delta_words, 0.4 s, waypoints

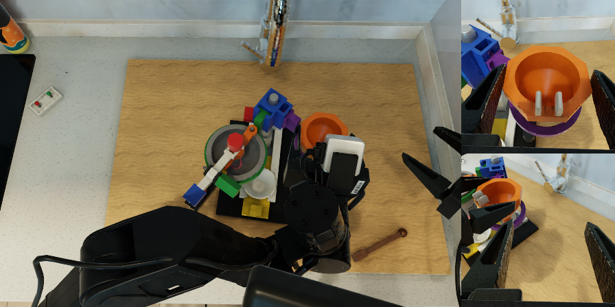R 266 460 182, -60 24 76, 79 2 62, 60. L 140 503 216, 13 23 96, 99 0 -13, 70. Camera 706, 0 93 36, 100 0 0

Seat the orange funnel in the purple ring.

R down 1 tipaway 0 open 1 L right 1 down 11 tipaway 0 close 14
